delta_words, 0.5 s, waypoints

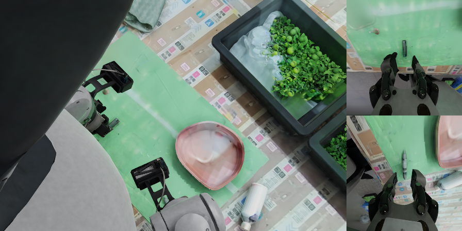R 3 883 106, -9 98 19, 90 0 43, 37. L -164 882 312, 15 98 15, 69 0 -72, 37. Camera 941, 0 94 35, 100 0 0

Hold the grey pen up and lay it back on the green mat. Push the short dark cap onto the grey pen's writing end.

R right 2 down 45 near 2 ccw 1 close 1 L left 2 down 46 near 3 tipaway 0 close 1
